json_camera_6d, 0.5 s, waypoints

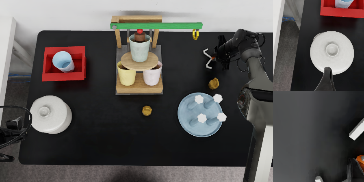R 345 -146 925, -10 13 99, 9 99 -12, 14. L -323 80 530, -5 -29 96, 100 -9 3, 57. Camera 859, 0 -28 -96
{"right": {"position": [0.345, -0.146, 0.925], "rotation": [0.991, -0.074, 0.113, 0.088, 0.989, -0.118], "gripper": 0.014}, "left": {"position": [-0.323, 0.080, 0.530], "rotation": [-0.080, -0.953, -0.291, 0.995, -0.093, 0.029], "gripper": 0.057}}

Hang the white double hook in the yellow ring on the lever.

{"right": {"position": [0.346, -0.163, 0.888], "rotation": [0.971, -0.234, 0.041, 0.235, 0.972, -0.018], "gripper": 0.000}, "left": {"position": [-0.323, 0.080, 0.530], "rotation": [-0.080, -0.953, -0.292, 0.995, -0.093, 0.029], "gripper": 0.058}}
